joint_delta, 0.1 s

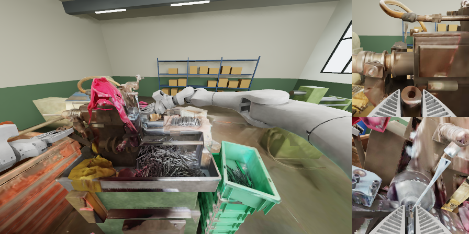R joints 43 -16 -100 -59 63 5 38, 671 255 92, 17 91 -38, 91 0 42, 12. L joints 103 33 -70 -125 -62 27 -21, 464 576 78, 99 0 -17, 0 -100 0, 29. Base. Camera 57 24 359, 89 1 -45, 1 -100 0

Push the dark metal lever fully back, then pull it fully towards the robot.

R500500500500500500500501 L500487509500510483492471
